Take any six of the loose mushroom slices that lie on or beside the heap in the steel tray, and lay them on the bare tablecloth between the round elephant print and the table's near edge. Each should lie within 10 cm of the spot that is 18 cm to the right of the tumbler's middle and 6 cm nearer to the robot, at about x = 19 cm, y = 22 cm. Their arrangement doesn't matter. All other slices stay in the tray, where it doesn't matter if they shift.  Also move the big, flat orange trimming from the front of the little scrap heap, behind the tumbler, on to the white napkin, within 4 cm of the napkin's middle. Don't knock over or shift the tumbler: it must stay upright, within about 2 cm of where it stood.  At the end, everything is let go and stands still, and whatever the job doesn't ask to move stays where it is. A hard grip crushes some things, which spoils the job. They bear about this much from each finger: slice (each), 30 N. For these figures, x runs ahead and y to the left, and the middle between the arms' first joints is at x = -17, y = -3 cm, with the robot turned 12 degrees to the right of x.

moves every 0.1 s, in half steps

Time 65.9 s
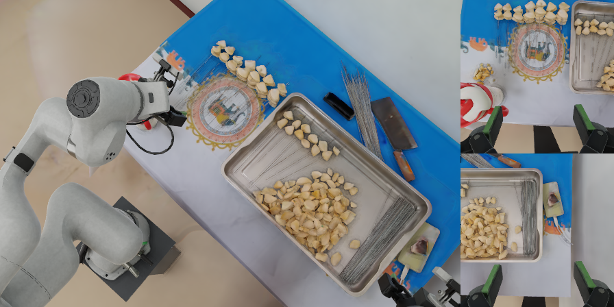C575 R597746235531589535576499435091e490701131 L458748349532589533577496437091e375701226

L496518524493496504500
L493534548489494509500
L491548570484490513500
L491554589481490515500
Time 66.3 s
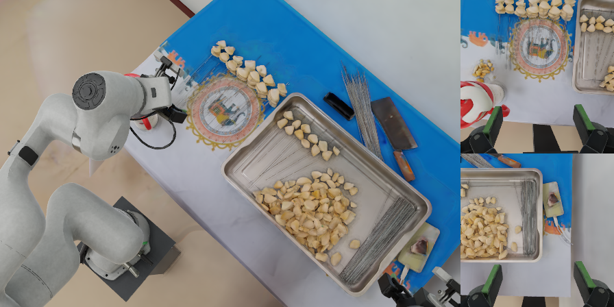C575 R597746235531589535576499435091e490701131 L457752351529591530579495439091e377698228

L491554599480490518500
L491554604480490520500
L491552606480490520460
L491552606480490520460
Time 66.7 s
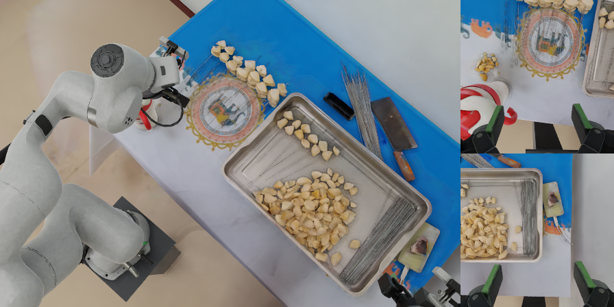C575 R597746235531589535576499435091e490701131 L456762364521596521583494444082e389684244

L489552607480490520460
L488552606481490522470
L484556604481490522480
L482558600481490522490
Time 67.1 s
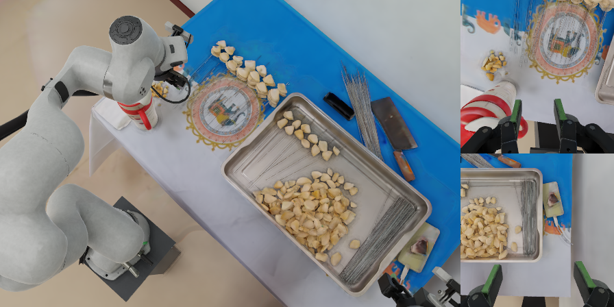C575 R597746235531589535576499435091e490701131 L454771376512598512586496449046e400676262

L476560592478488521500
L470562586478488521500
L463564579477488520500
L459566572477490520500
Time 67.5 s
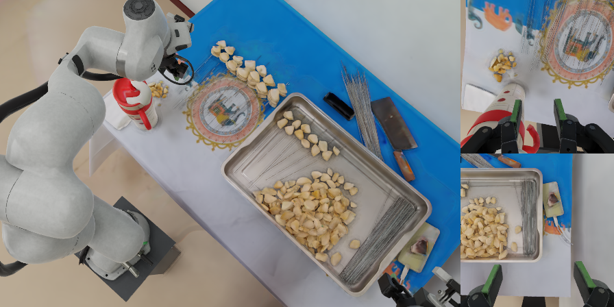C575 R597746235531589535576499435091e490701131 L450781387504600503589498454046e409675279

L455568563478492517500
L453568557477492515500
L449568550475494514500
L447568544476494511500
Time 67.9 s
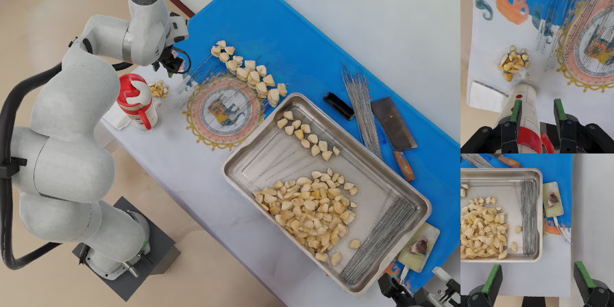C575 R597746235531589535576499435091e490701131 L443792394497600494591501459046e417677293

L450566537478496510500
L459558532480496506500
L467548526482498505500
L480528518487498502500
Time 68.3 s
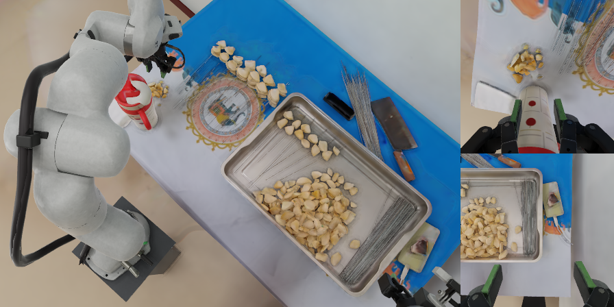C575 R597746235531589535576499435091e490701131 L436802398492599486592501461046e421680303

L485520514488498500500
L489514512488500500500
L488512510491500501500
L489510509491500501500
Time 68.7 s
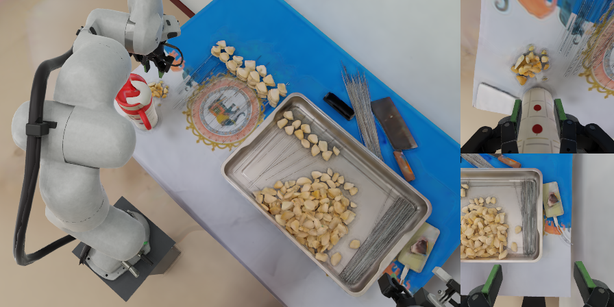C575 R597746235531589535576499435091e490701131 L433805400491598483592502462046e423682308

L490510507491500501500
L490510507490500499500
L490510507490500499500
L490510507492500498500
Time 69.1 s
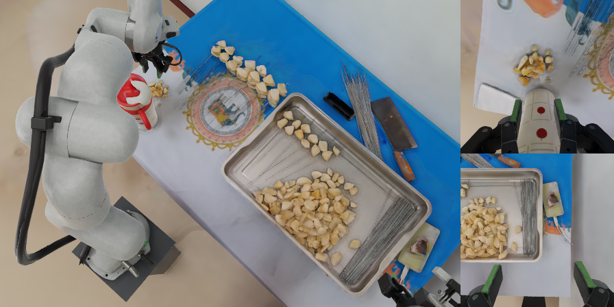C575 R597746235531589535576499435091e490701131 L431808401490598480593502462046e424684310

L494506506493500500500
L498500504494500499500
L501496502
L503492501
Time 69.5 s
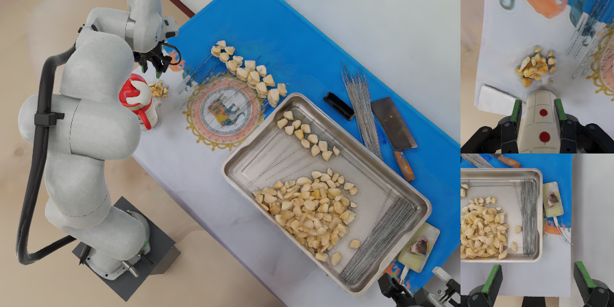C575 R597746235531589535576499435091e490701131 L431809401490597480593502463046e424685312

L503492501
L503492501
L501494502
hold
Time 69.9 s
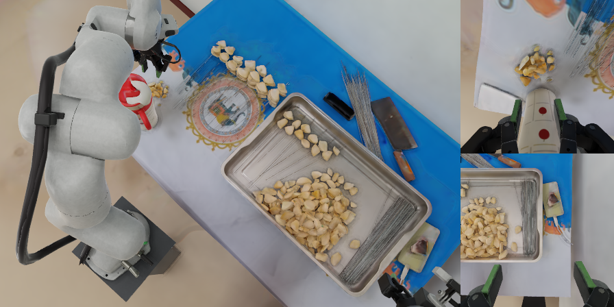C575 R597746235531589535576499435091e490701131 L431808401490597478593501463046e424685312

hold
hold
hold
hold
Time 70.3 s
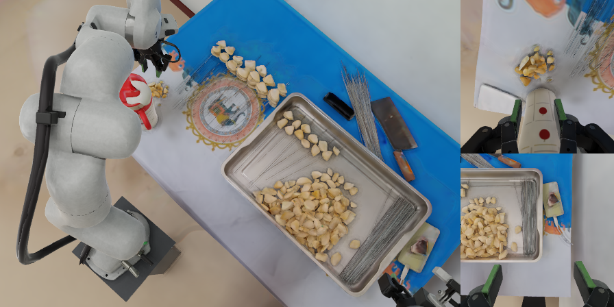C575 R597746235531589535576499435091e490701131 L431808401491597478593500462046e424685312

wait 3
L486520490489502505500
L472542480479502509500
L459562477470504512500
L451574480467504515500
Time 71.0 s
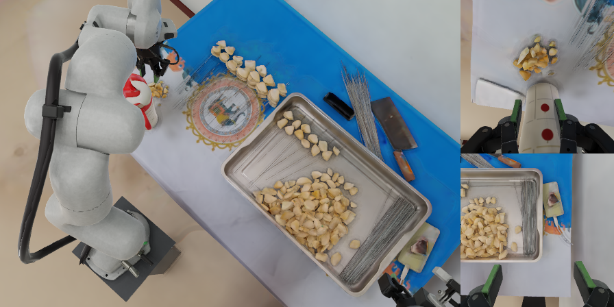C575 R597746235531589535576499435091e490701131 L428811398488595470592499462046e426687315

L463558491475504514500
L467556493479504511500
L471548492483504511500
L470542491483504511500
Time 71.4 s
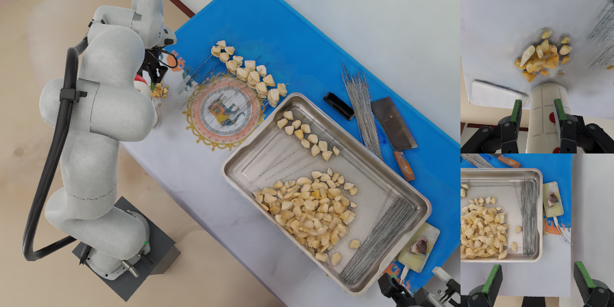C575 R597746235531589535576499435091e490701131 L424822394483589457592499461046e429694324

L475528495488504508500
L476526496494504506500
L478522495498504504500
L481520493
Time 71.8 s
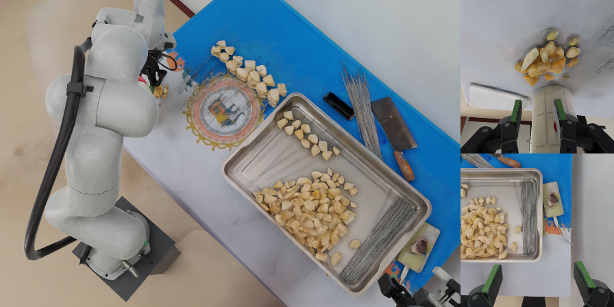C575 R597746235531589535576499435091e490701131 L422826393481587453592499461046e430697327

L481520493
L484520494
L483522492
L483524492
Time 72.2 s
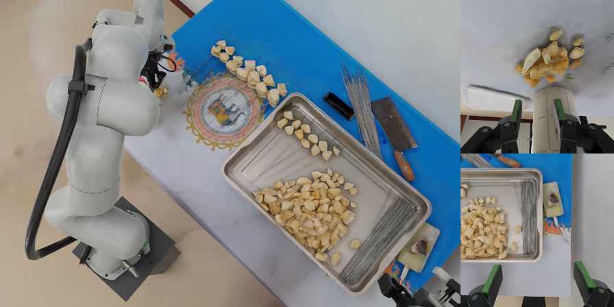C575 R597746235531589535576499435091e490701131 L421827392481586452592498461046e430698328

L486524493
L487520494504504502500
L488516496504504502500
L489512498506504501500
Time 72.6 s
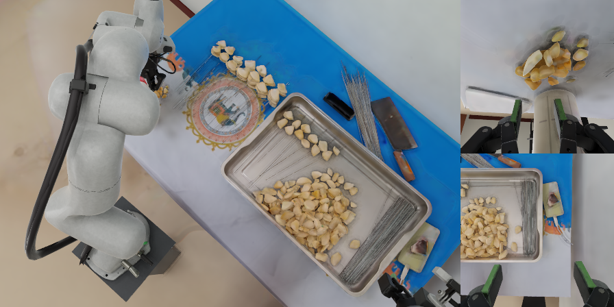C575 R597746235531589535576499435091e490701131 L421829391481585452592498461046e430698329

L490510499506504501500
L490510499506504501500
L489508498506502501500
L491506497
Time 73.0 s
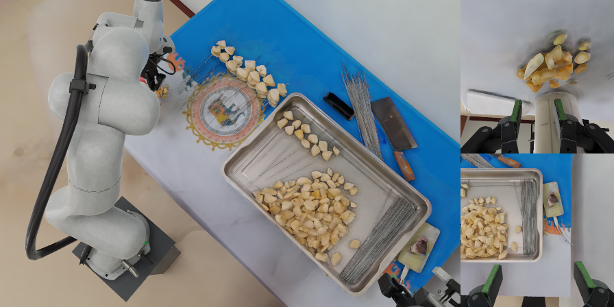C575 R597746235531589535576499435091e490701131 L420830392481586453592499460046e430698329

L492502495
L495498496
L501494497
L503492498
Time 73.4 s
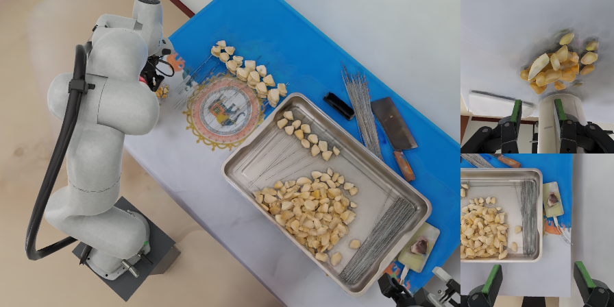C575 R597746235531589535576499435091e490701131 L419831391480586454591500459046e430698329

L503492498
L503494498
hold
hold
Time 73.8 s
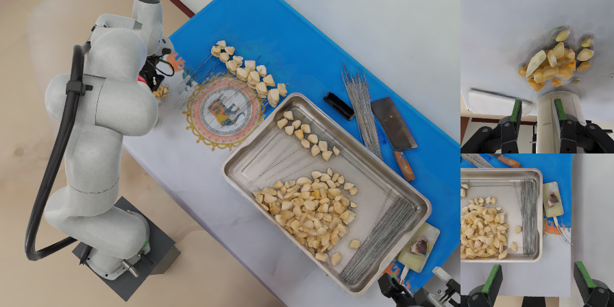C575 R597746235531589535576499435091e490701131 L419830391480587454591499459046e429697328

hold
hold
hold
hold
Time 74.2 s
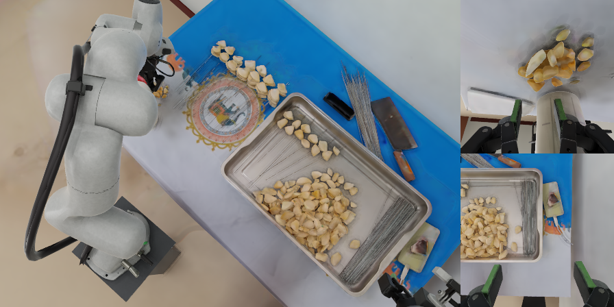C575 R597746235531589535576499435091e490701131 L419830391480587454591500460046e429697328

hold
L498508501500504500500
L497514499500506500500
L497518499500508500500
L497522499500510500500
L497524499500510500500
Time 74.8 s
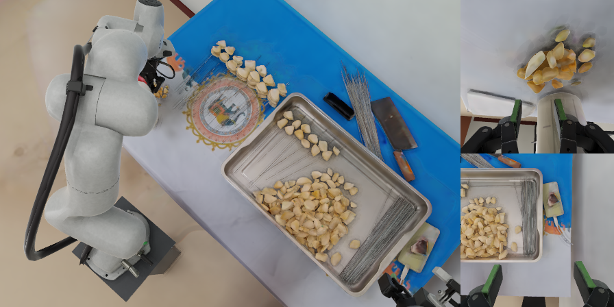C575 R597746235531589535576499435091e490701131 L419831390478587455590501457046e430697328

L496524501499510498500
L496526501499512498500
L494528502499512498500
L494528502499512498500
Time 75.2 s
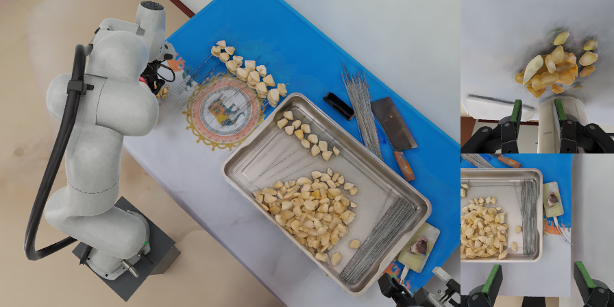C575 R597746235531589535576499435091e490701131 L419834390477587456589501454046e430698328

L496526501499512498500
L497526502497510499500
L497524502497508499500
L496522505499506498500
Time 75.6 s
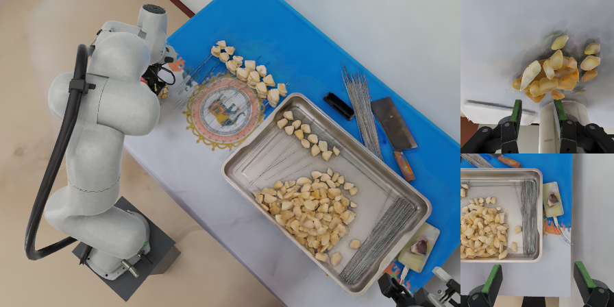C575 R597746235531589535576499435091e490701131 L419836389475587456588501452046e430698329

L497520507499506498500
L497518507499506498500
L496518505
L498518504
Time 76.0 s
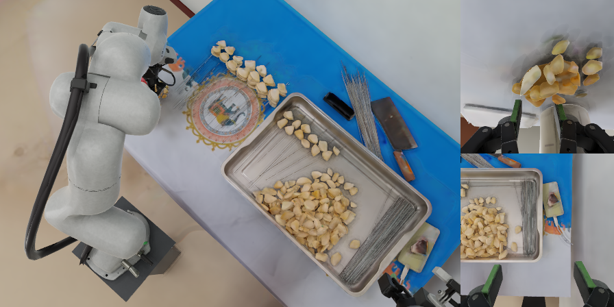C575 R597746235531589535576499435091e490701131 L419837389475587457588501452046e431699329

L498520504
L498520504
L498520504
L498520504
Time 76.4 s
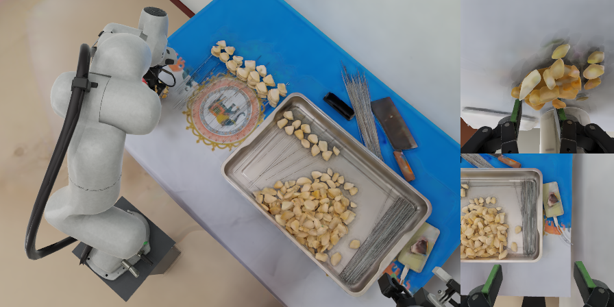C575 R597746235531589535576499435091e490701131 L419838389475587457587501451046e431700330

L498520504
L498520504
L500500500500500500500
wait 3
L500500500500500500460
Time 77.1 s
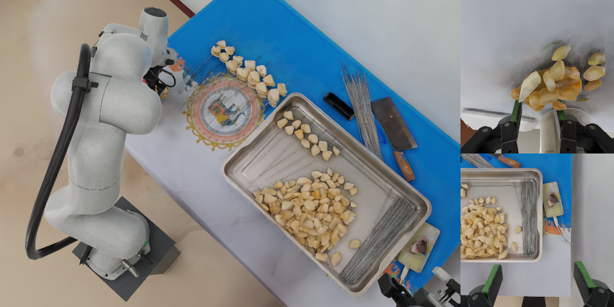C575 R597746235531589535576499435091e490701131 L419839389475587457587501451044e431700330

L500500500500500500460
L500502500500500500460
L499502498500500500468
L499504498500500500476
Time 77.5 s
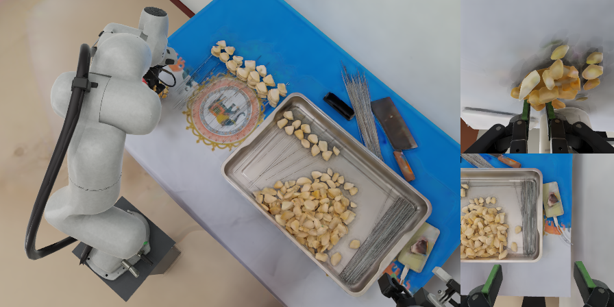C575 R597746235531589535576499435091e490701131 L419838389475587457587501451024e431700330

L499504498500500500476
L502482503500500500476
L505458508499502498490
L510436515
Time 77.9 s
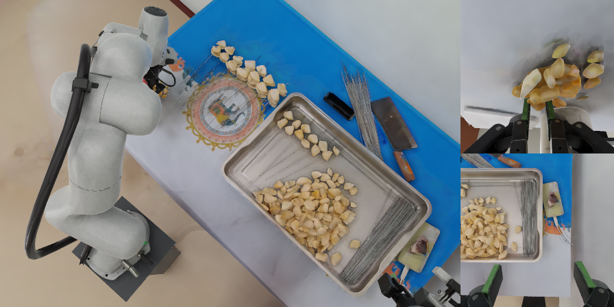C575 R597746235531589535576499435091e490701131 L419838390475587457587501451024e431699330

L512418518
L509428513
L505446508
L501468504496504501490
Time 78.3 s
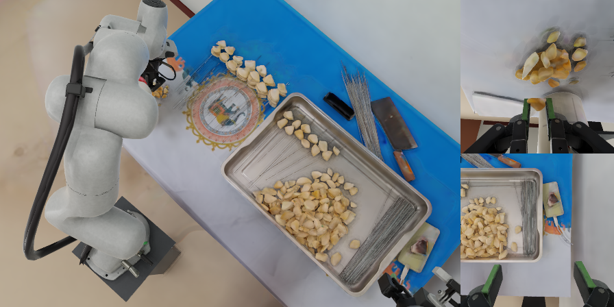C575 R597746235531589535576499435091e490701131 L420830392476588458588501452024e430696326

L498480501494504502490
L498486501494504502490
L498486501494504502490
L498488504496504501490
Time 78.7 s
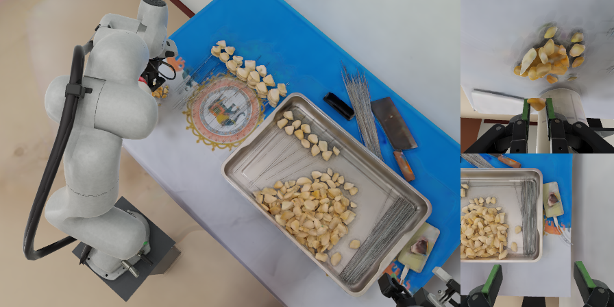C575 R597746235531589535576499435091e490701131 L420828391476587457587500451024e430696326

L497490507
L499496506
L498500504
hold
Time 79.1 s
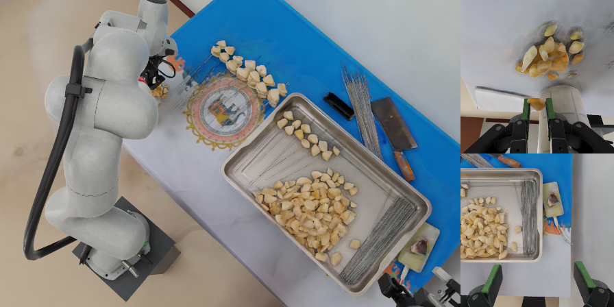C575 R597746235531589535576499435091e490701131 L420827392475587457587500450024e430696326

L498504501
L498504501
L498504501
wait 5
L485492517500486500490
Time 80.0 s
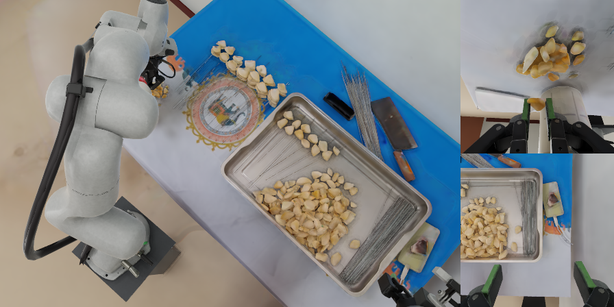C575 R597746235531589535576499435091e490701131 L420827392475586456587500450024e430696327

L468482535500474500490
L456476543500460500490
L456478546501452497490
L456482536501448497490
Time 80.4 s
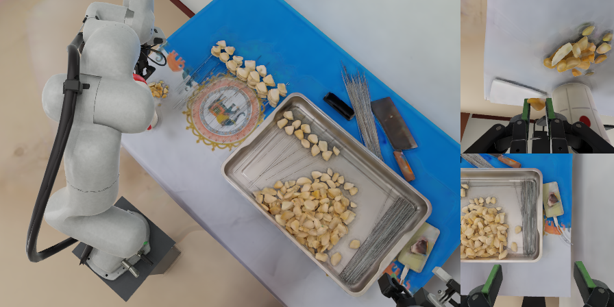C575 R597746235531589535576499435091e490701131 L413824397479586454592501461024e428698329

L460486526501448497490
L464490511501448497490
L468492499501446497490
L471494488501446497490
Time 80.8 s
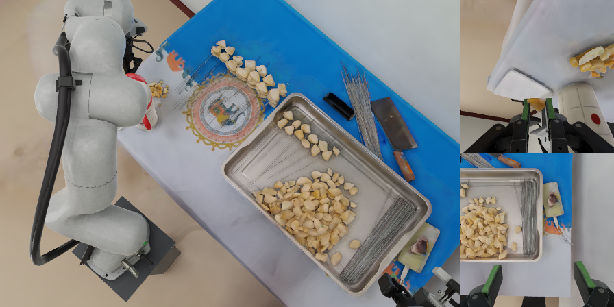C575 R597746235531589535576499435091e490701131 L403821399492586450599502486023e423699332

L472494480501446497490
L475496473501446497490
L480498465501446497490
L485504455502446496490
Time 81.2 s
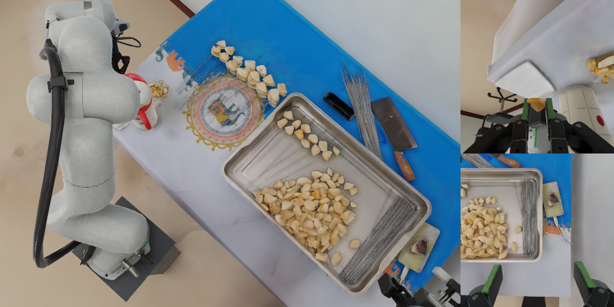C575 R597746235531589535576499435091e490701131 L396821397503586449600502509023e419699332

L489504447502446496490
L498508442504446495490
L501512440505446497490
L508522440507450496490
